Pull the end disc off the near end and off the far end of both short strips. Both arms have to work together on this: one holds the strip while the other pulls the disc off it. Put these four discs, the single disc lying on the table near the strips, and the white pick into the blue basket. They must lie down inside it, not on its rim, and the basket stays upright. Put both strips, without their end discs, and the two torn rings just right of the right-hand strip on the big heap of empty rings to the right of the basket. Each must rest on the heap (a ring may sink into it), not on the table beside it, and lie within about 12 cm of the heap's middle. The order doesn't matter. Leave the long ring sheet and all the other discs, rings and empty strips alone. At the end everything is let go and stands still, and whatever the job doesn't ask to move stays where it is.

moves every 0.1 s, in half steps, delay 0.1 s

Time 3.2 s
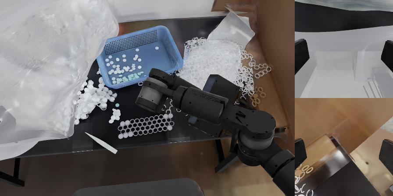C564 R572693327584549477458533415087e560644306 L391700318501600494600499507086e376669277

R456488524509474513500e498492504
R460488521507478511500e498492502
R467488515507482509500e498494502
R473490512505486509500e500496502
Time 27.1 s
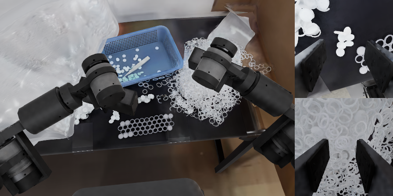C564 R554698368516594528587500451030e591653310 L474704341502600507595500470044e420647298

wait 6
L500510504500492500500
L501520506500484500500
L501526506500486500500
L502530504498490500500
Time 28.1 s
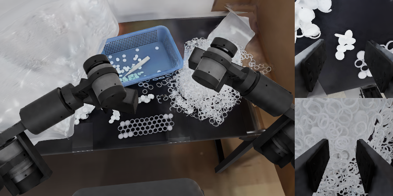C564 R554698368516594528587500451030e591653310 L474705342501600507597500476044e421647298

L500530502
L500528500
L500522498
L500516500
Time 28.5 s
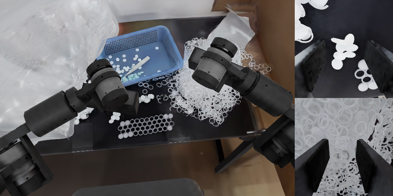C564 R554698368516594528587500451030e591653310 L474712343501600506598500481044e421649297

L498508500500500500460
L500502500500500500460
L500502500500500500471
L500500500500500500471
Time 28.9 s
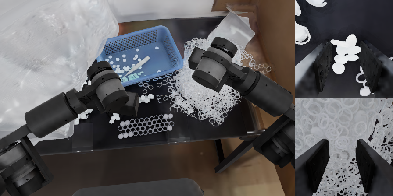C564 R554698368516594528587500451030e591653310 L474714343501600506598500481030e421650297

L500500500500500500471
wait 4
R484494495497504506500 L504486498504506496490
R469488489495510512500 L510472497511512491490
R446482479490520523500 L519460494522522482490
R428476472485528533500 L525450492530532475490
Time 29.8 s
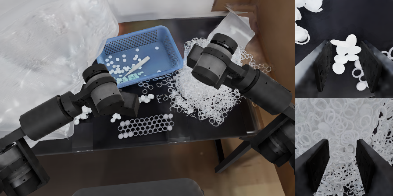C564 R550696366511596525584504446030e589653311 L476709342508599513596496474030e417653296

R422474469481534538500 L529456487539538473490
R426476469476538540500 L536460483545542472490e446576449
R429480468470540542500 L538472481548540474490e454586432
R431484468466540541500 L542480482550536476490
